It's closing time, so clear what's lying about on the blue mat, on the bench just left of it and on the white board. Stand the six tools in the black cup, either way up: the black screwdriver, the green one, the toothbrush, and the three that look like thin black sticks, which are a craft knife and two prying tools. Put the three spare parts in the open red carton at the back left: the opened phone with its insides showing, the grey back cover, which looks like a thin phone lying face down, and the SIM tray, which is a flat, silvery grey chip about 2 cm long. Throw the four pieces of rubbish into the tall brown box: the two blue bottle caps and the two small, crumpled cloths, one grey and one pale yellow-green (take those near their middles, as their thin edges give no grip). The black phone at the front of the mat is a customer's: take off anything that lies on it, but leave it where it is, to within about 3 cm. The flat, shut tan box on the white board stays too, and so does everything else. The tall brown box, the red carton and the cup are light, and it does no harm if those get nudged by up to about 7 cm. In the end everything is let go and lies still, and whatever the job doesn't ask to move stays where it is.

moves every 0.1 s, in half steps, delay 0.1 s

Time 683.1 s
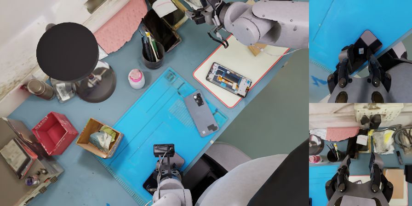C580 R534695363448564556573500568059e641637306 L513746233499594534600500504035e456665160

L500502500500500500465
L500502500500500500465
L501502499501500499478
L503500500501500499488e507506490
L499500499500500500488
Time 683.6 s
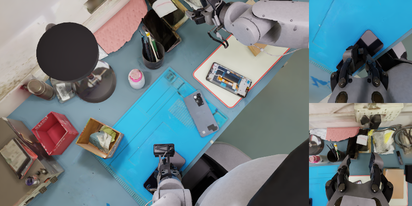C580 R534695363448564556573500568059e641637306 L513746233499594535600499504013e456665160

L500500500500500500488
hold
L500490500
L500480500
L490456504
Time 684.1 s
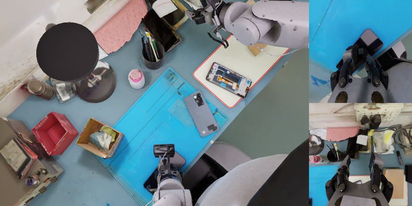C580 R534695363448564556573500568059e641637306 L513745232499594534600499504013e456664159

L480436509499502501490e491486483
L444422526499502501490e484474476
L414418537497502500490
L388422544
L382426550500500503490
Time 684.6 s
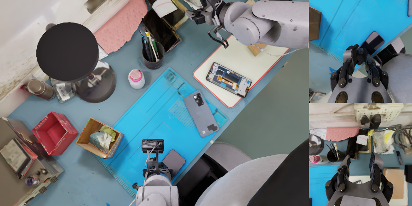C580 R534695363448564556573500568059e641637306 L496726238502595530600498500013e451655156

L379434547497500503490
L376438550
L375442549499500504490e487470502
L375444546
L375446549499498501490
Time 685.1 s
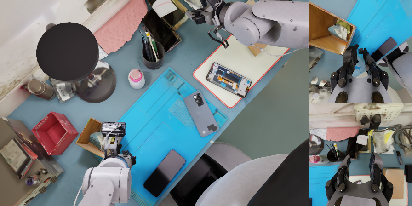C580 R534695363448564556573500568059e641637306 L470713247502596527600499498013e446646156

L373450547497500503490
L373456550
L376460550497498503490
L375468549
L375472551499500501490
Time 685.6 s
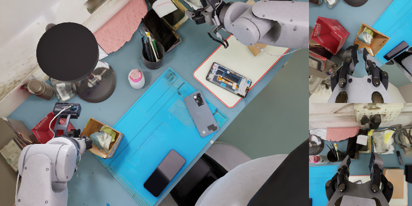C580 R534695363448564556573500568059e641637306 L436703260501597523600500497013e444640168

L375494549496500501490e498474576
L378510549e506476589
L413544532
L445570519
L480582506
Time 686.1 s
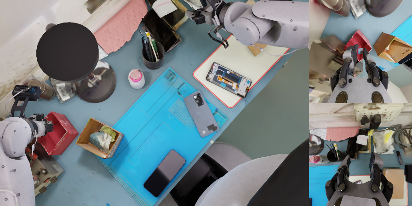C580 R534695363448564556573500568059e641637306 L414712269500597523600500497013e445639183

L496580496
L503572494
L501568496
L503564497
L504562496
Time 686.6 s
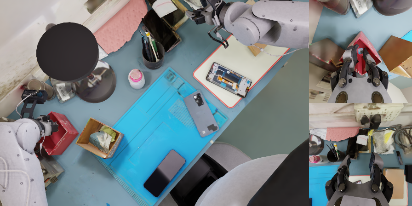C580 R534695363448564556573500568059e641637306 L413727269500597523600500498012e449644188

L503554494
L501548496
L503534497
L504524496
L503512497497502500514
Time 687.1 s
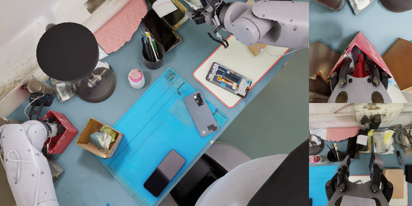C580 R534695363448564556573500568059e641637306 L413736269500598522600500498013e452648192

L503506497497502500508
L501502499497502500505
hold
hold
hold
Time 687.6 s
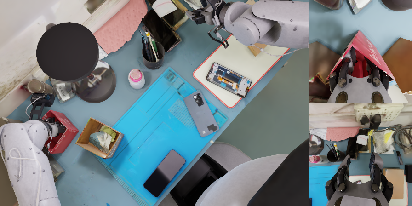C580 R534695363448564556573500568059e641637306 L413737269501598521600500497020e452648193

hold
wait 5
R503496491496502496500 L500488500
R503490483491504492500 L500474500
R500458472477506481512 L499440501
R501434462463508469512 L497416503
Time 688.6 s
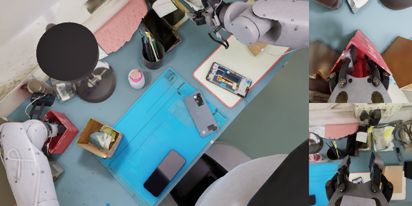C580 R536695358458576550576499565063e637635308 L414732268501598519600500497020e450646190

R491406463460506469515 L496400504
R492404462459506468509 L497398503504500501500
R495414448456508468514 L520406483508494500500
R493426435454508467510 L545416463511488500500
R507456415460510467515 L573432437511488500511
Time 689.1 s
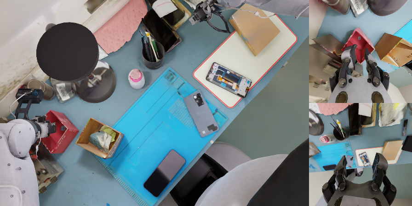C580 R537677341489599510580503560087e621624316 L420706263499597525600500504022e445638172

R521476392460516464510e450358496 L589440422510490501511
R525510388473516474508e473418493 L598448414513490501521
R520540402490512485500 L598450414517488503515
R518572395491508492500 L592456414527484504524
R517584399496506496500 L588458418534480505517
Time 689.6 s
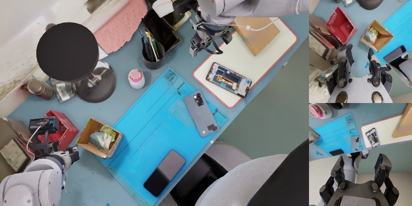C580 R540684315504599490586502551097e614606316 L441694246493591540599500516049e445633144

R521592409504508496500e462426482 L564478434521486504510
R525604408507508496500e456464494 L546496455509494503500
R527612409508508497500 L521502478
R524616409507506498500 L510504490
R521622415506504500500
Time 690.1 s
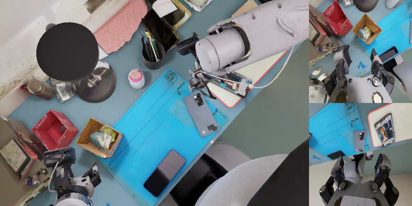C580 R543708295501600496590500543097e604602316 L451691236488586549597500523059e451625127

R519620421503502500500
R516618435503502500500e424558510
R515616447503502500500e415554501
R515586473
R512558484
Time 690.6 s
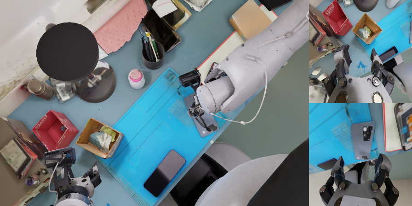C580 R545735282500600500592500540097e591616319 L451691236488586549597500523059e451625127

R501528496
R501510499e482496496
Re486490497
hold
hold
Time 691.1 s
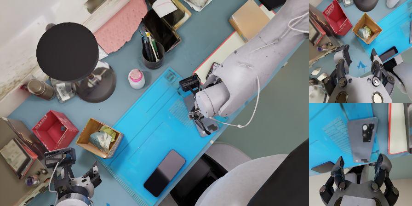C580 R546739281500600500591500541097e586620319 L451691236488586549597500523059e451625127

hold
R500508500
R501516501
R503530500
R503540500e472516495
R504538499e470516493
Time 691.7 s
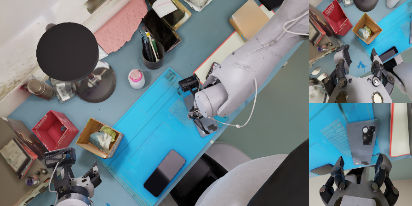C580 R545745282499600500592501540097e584622318 L451691236488586549597500523059e451625127

R504534501
R503524500
R504514499
R501506499500500500460
R501502499500500500460
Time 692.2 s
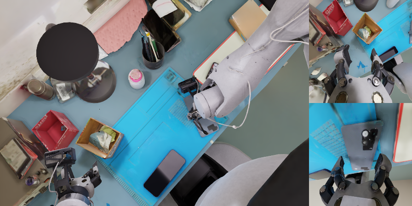C580 R546749282500600500592500540078e582624318 L451691236488586549597500523059e451625127

R501500499500500500460
R500500500500500500460
R500500500500500500460
R501500499500500500460
R500488500
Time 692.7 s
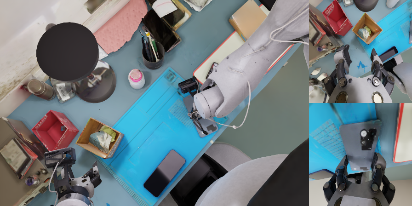C580 R546749282500600500591500540072e582623318 L451691236488586549597500523059e451625127

R500478500
R492454500500506500490
R484434499501510501490
R433444491503522503490
R394464480501534501490
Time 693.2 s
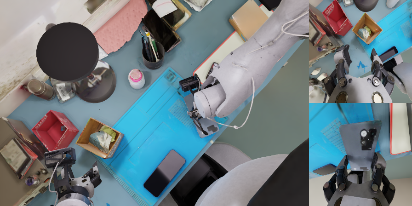C580 R539738280501600500596499527072e578621316 L451691236488586549597500523059e451625127

R365482472500532503490
R362494470500530503490
R392526476500522503490
R425554480500514503490
R467562488499508499490e457544472
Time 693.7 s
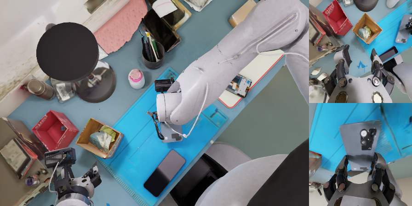C580 R513742275500600500600500506072e564626310 L451691236488586549597500523059e451625127

R489552492e474532481
R500532500
R501518499
R499506499500500500526
R500502500500500500526
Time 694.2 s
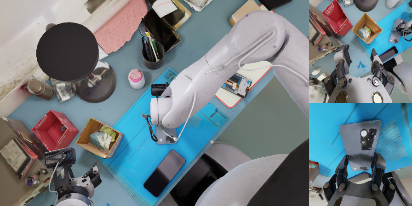C580 R512748274500600500600500505074e560631307 L451691236488586549597500523059e451625127

R500500500500500500522
R500500500500500500506
hold
hold
R500488500 L509500508496502499505
R500474500 L519498518493502499505
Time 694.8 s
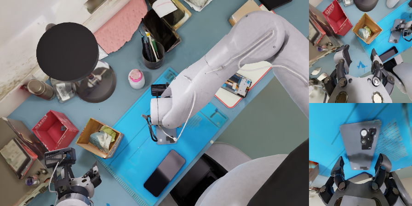C580 R513747274500600500600500506097e562628309 L452691236489588547597500523062e450629132

R513452513504490501500 L546510550493504499512
R527438526507480501500 L572524572494506497510
R562438551509468503500 L592542583497508497513
R589442569509462503500 L590552585499508499508
R606448580510464501500 L593560582496508499512e505578619
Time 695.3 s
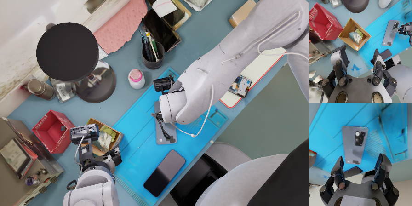C580 R524735283498600506596500528097e572617312 L468699252491589544598500520078e446641151

R606452580509466503500e605422521 L589562581494506497508e517574620
R609458580507468501500e608420510 L593566579493508496512
R609458583509466503500 L589566578489508497508
R609458580509464506500 L587566576483508497510
R610460579507464504500 L583566578480508497506
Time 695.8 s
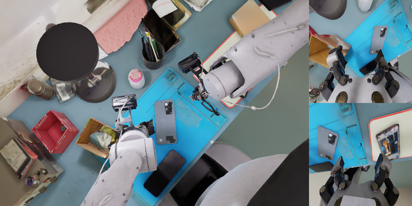C580 R553724304490599511577500564097e600598314 L492718274496594534599500514095e456655185

R604462576507464507500 L582568577475508498500
R600464575509460508500e595436450 L585570574467508496500
R576478554507476504500e565460465 L572572564460508498500
R549490536504494501500 L562574554458510498500
R520496517 L534554533473504499500
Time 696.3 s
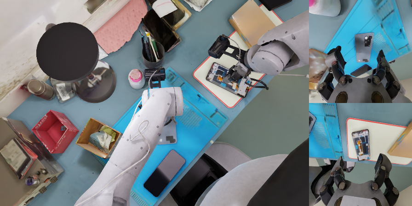C580 R572719317484598512560500580097e616586307 L511736289501600504600499506097e474658212

R506498508 L513532515489500500500
L500516503e513488515
L503506500e500488508
L496498504
L497498503
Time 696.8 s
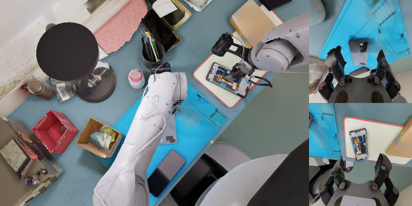C580 R572719318484598513560500580097e617586307 L511740290501600500600499506097e482656219

hold
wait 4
L500506500
L500514500
L499530499
L497540497
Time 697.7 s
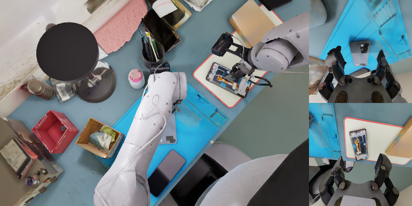C580 R572719318483598513560500580097e617586307 L511743291500600501600499505097e484657220

L499540496
L499534496
L501524496e509498506
L500516497e504494507
L494504500500500503460
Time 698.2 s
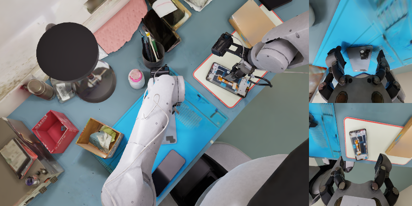C580 R572719318483598513560500580097e617586307 L511749290501600500600499506091e486658220

L497500500500500503460
L500500500500500500460
L501502499500500500460
L501502499500500500460
L501502499500500500460
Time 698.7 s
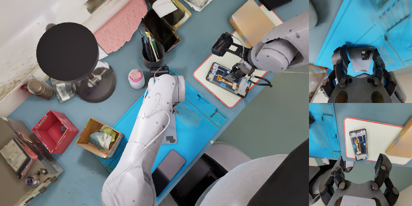C580 R572719318483598513560500580097e617586307 L511749291500600501600500506071e485657220

L501490499
L501480499
L490442499513498501490
L482408499525494502490
L456388491530494501490
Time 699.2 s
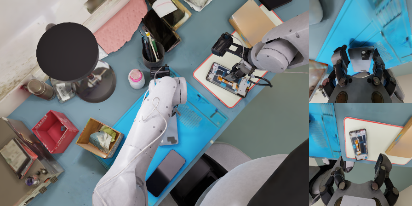C580 R572719318483598513560500580097e617586307 L510739289499600508600500508071e477655215

L440382484530494501490
L419384480528492505490
L415386479527494504490
L406392479528494505490
L401398479530492507490
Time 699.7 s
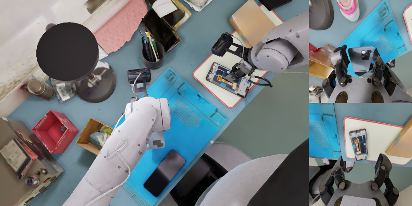C580 R572719318483598513560500580097e617586307 L489709283495594535599500515071e453646192

L398404476531492505490
L392406476534494505490
L388414475537494508490
L386420473538492509490
L385426472540492508490
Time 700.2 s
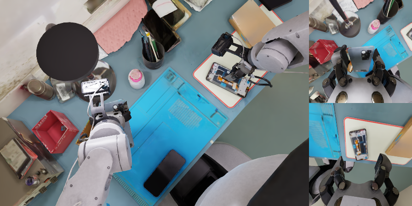C580 R572719318483598513560500580097e617586307 L464688279488579560598500519071e444641167

L382428472544494509490e512498373
L375438471547492509490e524498378
L371446469548492511490
L365458469551492513490
L361470471555492515490
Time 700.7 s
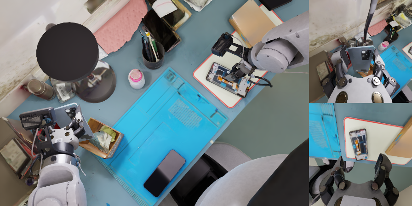C580 R572719318483598513560500580097e617586307 L434670274480541589597500522071e447639141

L377504472550494512490
L392532476543494511490
L439560488523494505490
L477578495
L499572501497496500490e512544514
